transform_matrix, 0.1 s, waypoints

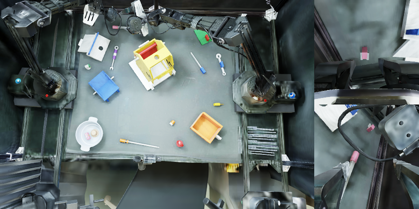R 320 152 97, 12 88 -46, 69 26 68, 62. L 349 325 54, 5 27 -96, -98 21 1, 39. Camera -267 -11 1064, 19 0 -98, 2 -100 1
right matrix: -0.717 0.687 0.118 0.320 0.394 0.260 0.882 0.152 0.575 0.678 -0.457 0.097; gripper: 0.062
left matrix: -0.207 -0.977 0.048 0.349 -0.940 0.213 0.267 0.325 -0.271 0.010 -0.963 0.054; gripper: 0.039

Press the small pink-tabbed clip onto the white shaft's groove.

right matrix: -0.721 0.683 0.121 0.320 0.391 0.256 0.884 0.150 0.572 0.684 -0.452 0.103
left matrix: -0.218 -0.976 0.015 0.342 -0.930 0.213 0.299 0.336 -0.295 0.051 -0.954 0.034
